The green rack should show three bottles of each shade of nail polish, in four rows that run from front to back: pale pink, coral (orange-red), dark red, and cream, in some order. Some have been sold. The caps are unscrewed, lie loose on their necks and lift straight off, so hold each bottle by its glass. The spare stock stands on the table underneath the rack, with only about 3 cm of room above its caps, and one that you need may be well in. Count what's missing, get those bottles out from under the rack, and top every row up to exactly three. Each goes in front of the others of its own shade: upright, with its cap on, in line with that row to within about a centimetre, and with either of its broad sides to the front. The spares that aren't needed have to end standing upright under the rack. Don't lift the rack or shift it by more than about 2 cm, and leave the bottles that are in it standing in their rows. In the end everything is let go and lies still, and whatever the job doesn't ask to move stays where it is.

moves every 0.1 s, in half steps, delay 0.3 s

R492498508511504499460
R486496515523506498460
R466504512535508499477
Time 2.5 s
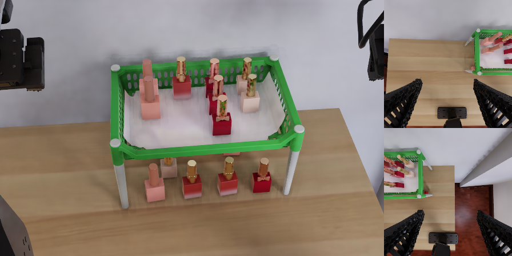C545 R574615388495589545600502508094 L438614379499588548600497508094

R455500505546508500500
R446504500549510501500
R446506502551512503500
R460502510545514503500
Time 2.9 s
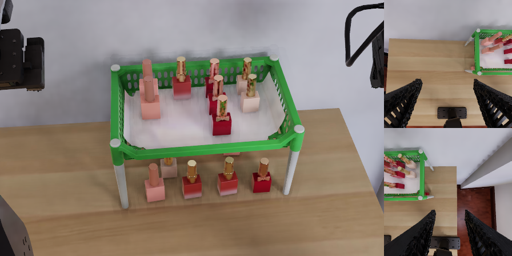C545 R569619387494587549600502509053 L438614379499588548600497508094

R462504511542516505500
R461506508544518507500
R458510503541516509500
R458508501543516511500
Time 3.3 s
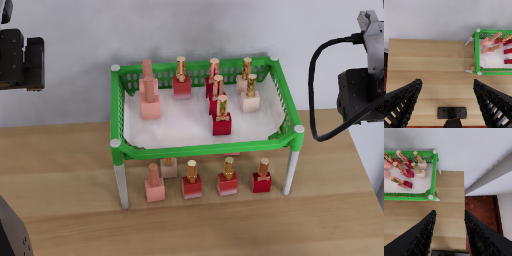C545 R558626383492578563599501511052 L438614379499588548600497508094

R457504507546518514500
R463500509542516515500
R464502509539516517500
R462504513541516519500
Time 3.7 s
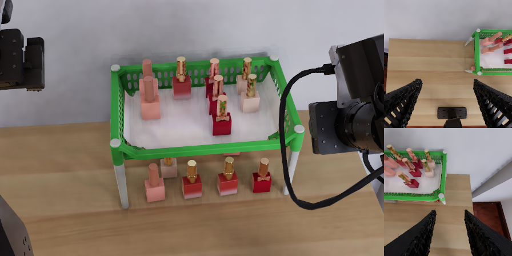C545 R548634380490569572599500514052 L438614379499588548600497508094

R455512507540514521500
R457522507536512520500
R462522511534514521500
R463524513532512521500
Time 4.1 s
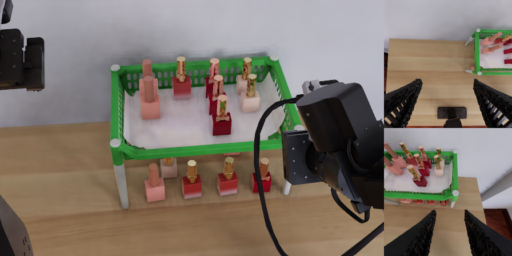C545 R538643377486558580599501517052 L438614379499588548600497508094

R474506514526512519500
R474512514525510517500
R470520511524510519500
R476520506523508516500
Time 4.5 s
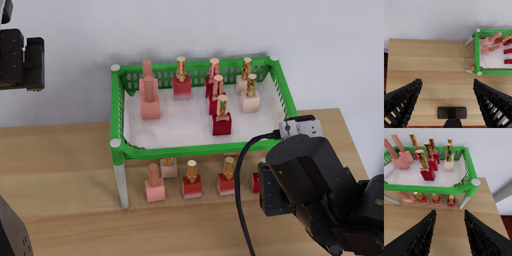C545 R532652376483551584598502518052 L438614379499588548600497508094

R476520506523508516500
R475516508524510519500
R471518507524508521500
R473520507524508521500
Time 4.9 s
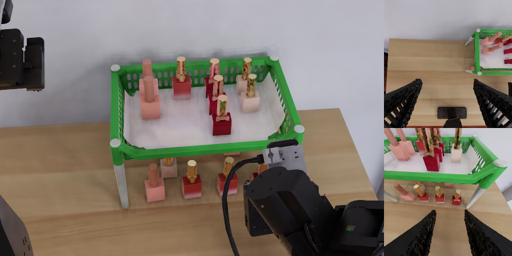C545 R528661375482547587598501520052 L438614379499588547600497508094

R475510510524508521500
R473504509524506519500
R469500515522502520500
R468500519520500520500
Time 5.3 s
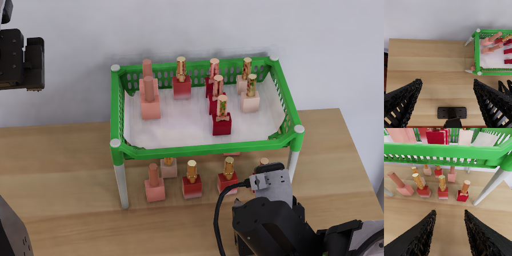C545 R524671374482543588598499521052 L438614379499588547600497508094

R461494531518498519500
R454486540518498519500
R460476535515498521500
R463474540514498518500
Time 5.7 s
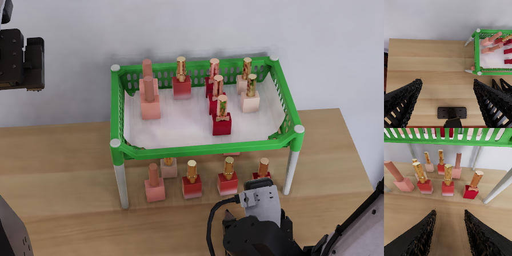C545 R520679375479539590597499523052 L438614379499588547600497508094

R469476539510498515500
R477488539508500508500
R481492532507498506500
R481490524507498506500
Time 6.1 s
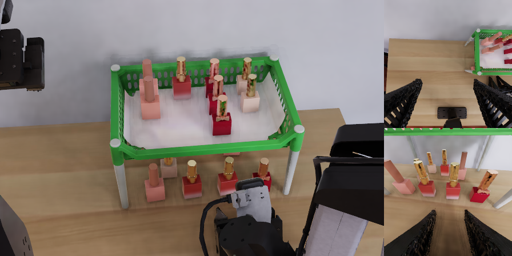C545 R517680379478535591597501524052 L438614379499588547600497508094

R489488520505500503500
R493488517505504503500
R502492517504506501500
R506496516504508501500
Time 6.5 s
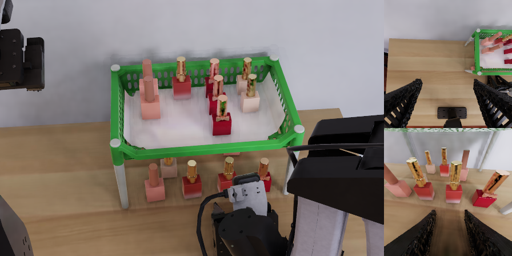C545 R516682382477536591597501524052 L438614379499588547600497508094

R510500517502508499500
R506498516502508499500
R502492515504506501500
R499492512504506501500
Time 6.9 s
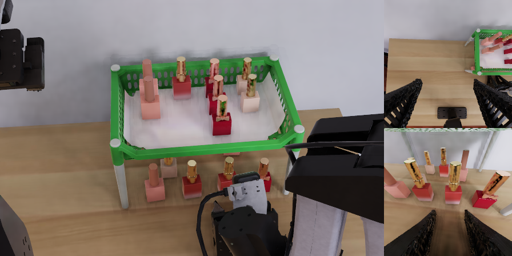C545 R517682383478536591597500523052 L438614379499588547600497508094

R501492513504506501500
R501492511504506501500
R501492511504506501500
R502494509504506501500
R504496507
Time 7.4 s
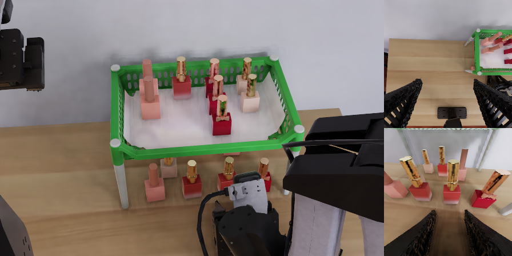C545 R517682383479536591597500522052 L438614379499588547600497508094

R505498505
R505498503
R501496502
hold
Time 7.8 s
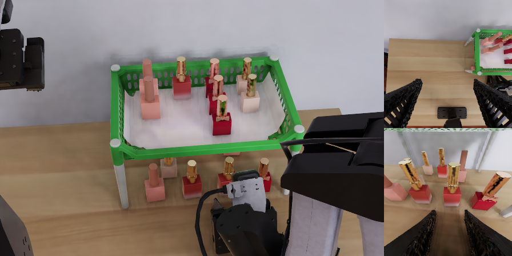C545 R517682384480535592598500521052 L438614379499588547600497508094

R498496499
R498496499
hold
hold
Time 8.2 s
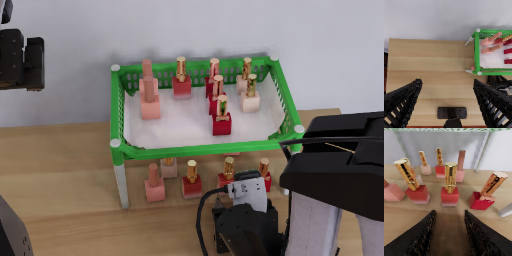C545 R518682384482535592598499520052 L438614379499588547600497508094

hold
hold
hold
R491496512502492501500
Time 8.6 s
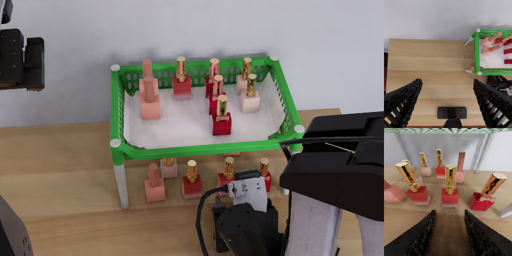C545 R517682385482534592598500520052 L438614379499588547600497508094

R484494521505488503500
R482494522505486503500
R478498521501486504500
R476494519501488504500
R478498519499490504500
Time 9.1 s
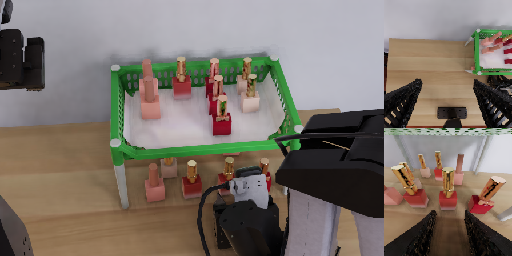C545 R518682387482533593598499520052 L438614379499588547600497508094

R484506514498492501500
R486508515498494499500
R488506515
R487502517499496502500
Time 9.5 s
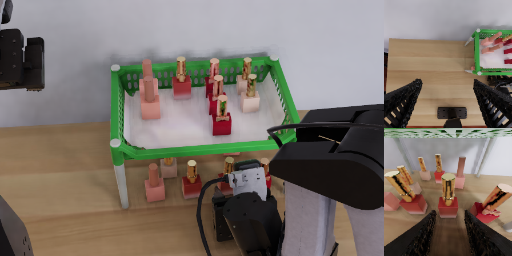C545 R517681390480531593598500521052 L438614379499588547600497508094

R487500511
R486502505497494503500
R487502501498494501500
R488502499498494501500
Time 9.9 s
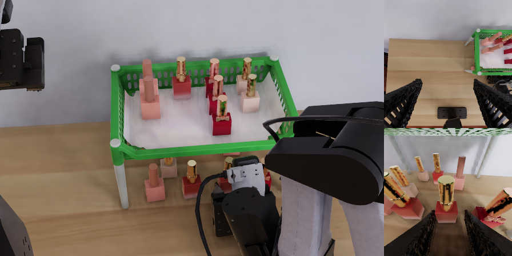C545 R517681393481531593598500520052 L438614379499588547600497508094

R490504499498494501500
R490504499498494501500
R490504499498494501500
R494502500
R496502499
hold
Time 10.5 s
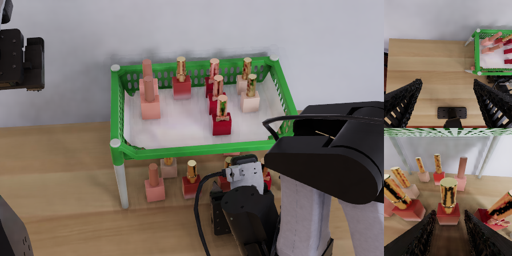C545 R516681393480531593598500521052 L438614379499588547600497508094

hold
hold
hold
R502502501500500500473
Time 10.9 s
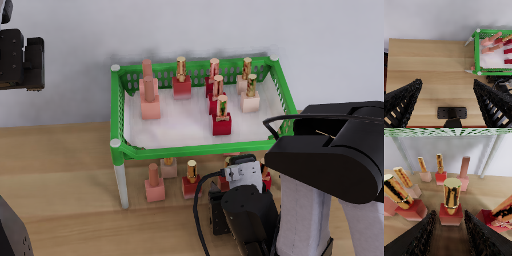C545 R516681393478532592597501523052 L438614379499588547600497508094

R502502501500500500473
R500502500500500500486
R502502501500500500494
R502502501501500498494
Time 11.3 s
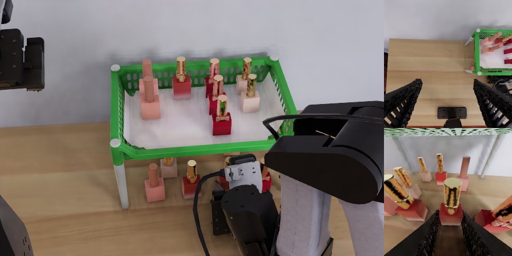C545 R515681393478532592597501523035 L438614379499588547600497508094

R502502501500500500494
R513502489499506498504
R526504480497510497500
R532502471497512495500
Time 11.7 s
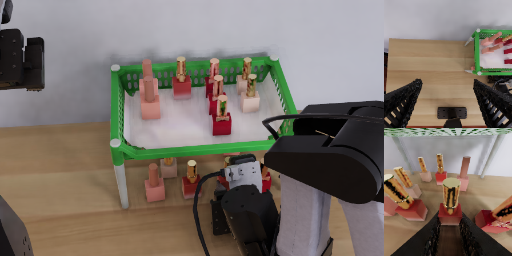C545 R515681393478532592597501523031 L438614379499588547600497508094

R538502465497514495500
R546500444498518493500
R554498429500522494500
R552492421502526494500
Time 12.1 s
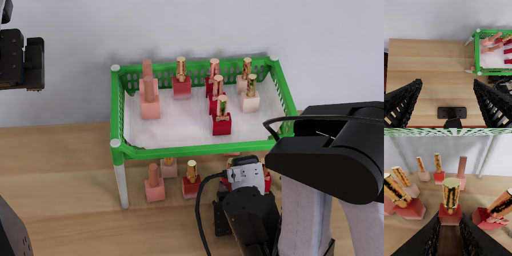C545 R518681391480532593598500520031 L438614379499588547600497508094

R547488430505530495500
R542488451507530498500
R539488463506526500500
R529488470508522502500
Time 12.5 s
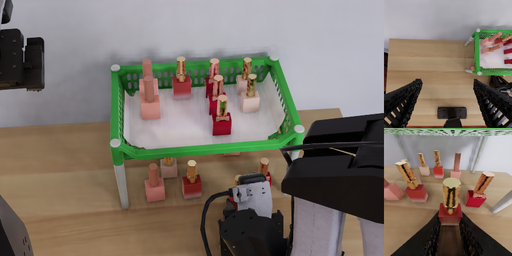C545 R520681381484533593598499517031 L438614379499588547600497508094

R514480471509516506500
R509480480509514506500
R509486490507510506500
R507492496505506503500
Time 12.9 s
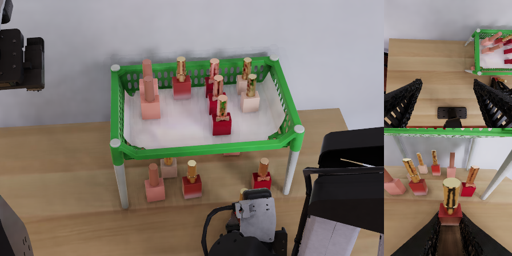C545 R521681374490532594599499511031 L438614379499588547600497508094

R503496497504502501500
R497500495502500501500
R493504494500498500500
R491502496
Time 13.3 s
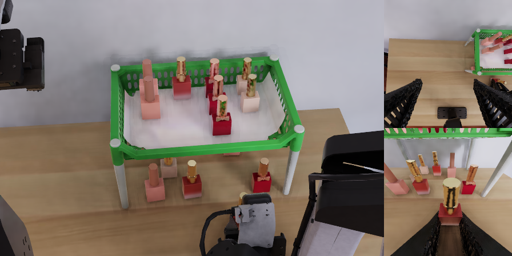C545 R521680373490532594600501510031 L438614379499588547600497508094

R491498496
R493498496
R495498495
R495498495
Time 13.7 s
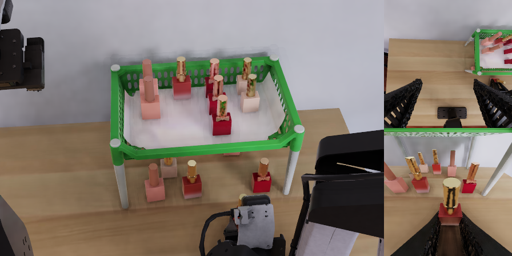C545 R521681373490532594599500510031 L438614379499588547600497508094

R495498495
R497498495
hold
hold
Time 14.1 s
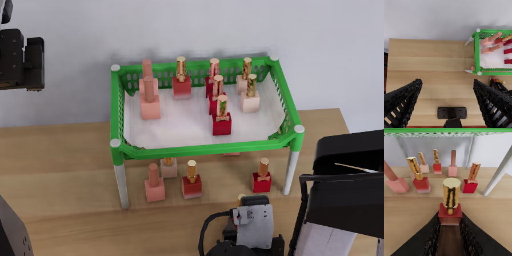C545 R520681373490532594599501511031 L438614379499588547600497508094

R504498501
R504498501
R504498501
R504498501
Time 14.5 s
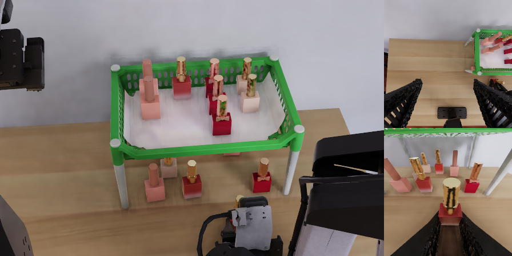C545 R519681373488532594599502512031 L438614379499588547600497508094

R504498501
R504498501
R504498501
hold
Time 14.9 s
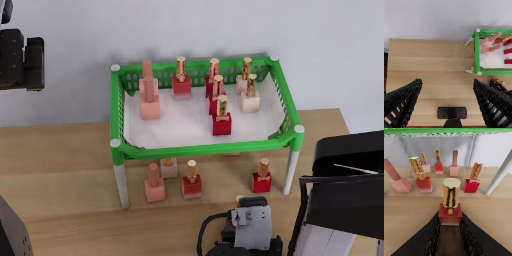C545 R519681373489532594599501511031 L438614379499588547600497508094

hold
hold
R502498501500500500524
R502498501500500500524
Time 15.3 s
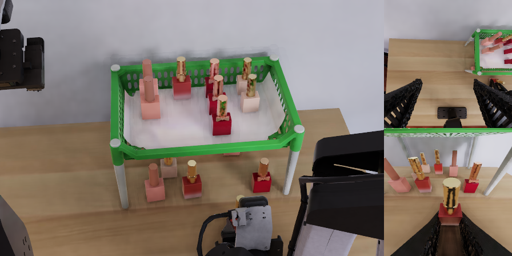C545 R520681373489532594599501511031 L438614379499588547600497508094

R500500500500500500515
hold
hold
hold
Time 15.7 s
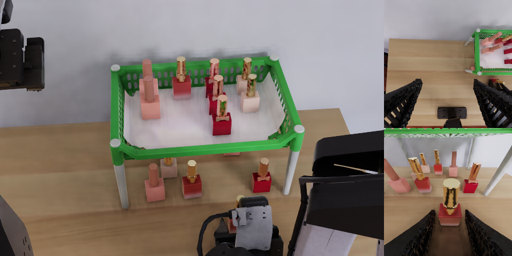C545 R520681373490532594599501511054 L438614379499588547600497508094

R505514495485496494500
R511528490472494488500
R509526490465494491500
R507528489463494492500
R507530487461496492500
R506530485459496491500
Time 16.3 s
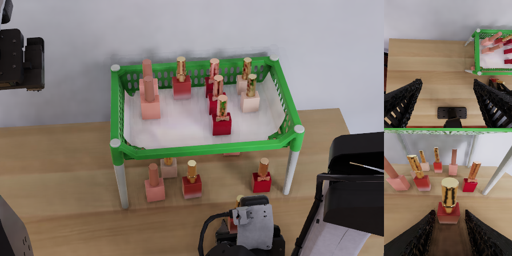C545 R520681372489536593599499512054 L438614379499588547600497508094

R504526485457496491500
R505522483456496493500
R505520483456496495500
R505518483454496494500
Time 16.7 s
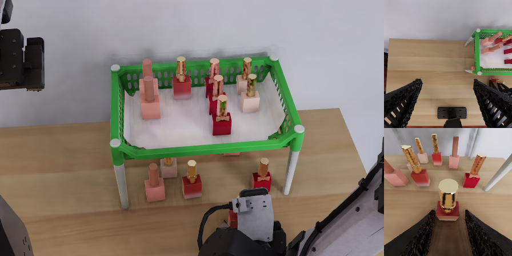C545 R521682372489549586599499513054 L438614379499588547600497508094

R505518483454496494500
R503516480454496494500
R501514480456496495500
R501510482458496495500
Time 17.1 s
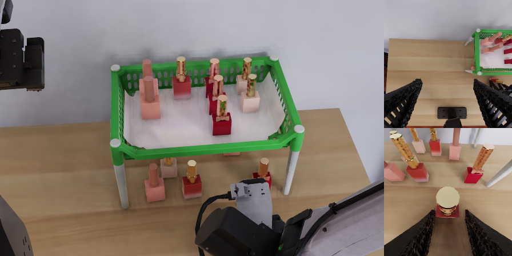C545 R521682371490563577599500513054 L438614379499588547600497508094

R493498496471498499500
R487486509485502502500
R488488507493502502500
R491496504493500502500
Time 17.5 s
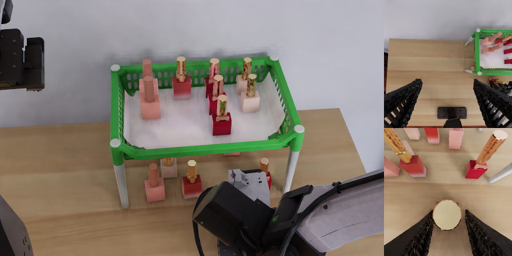C545 R521682371493575565599499512054 L438614379499588547600497508094

R496504499494498500500
R499506498492498500500
R498506499494498500500
R496506499494500500500
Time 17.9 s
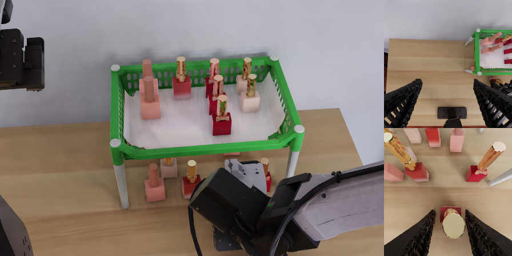C545 R520680372493576564599501511054 L438614379499588547600497508094

R494504498
R494504498
R499506498
R501506498
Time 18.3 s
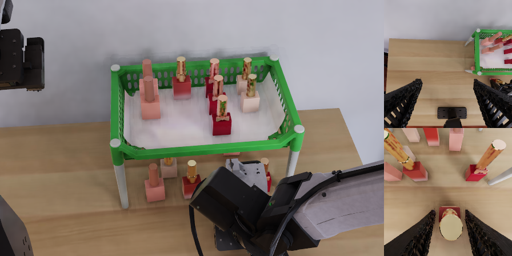C545 R520680372492577563599501511054 L438614379499588547600497508094

hold
hold
hold
hold
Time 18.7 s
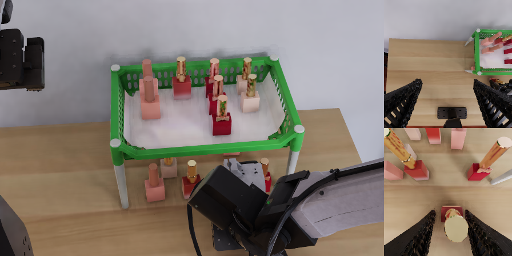C545 R519681371492578562599501511054 L438614379499588547600497508094

hold
R500498500500500500470
R500498500500500500470
R500498500500500500484
R500498500500500500494
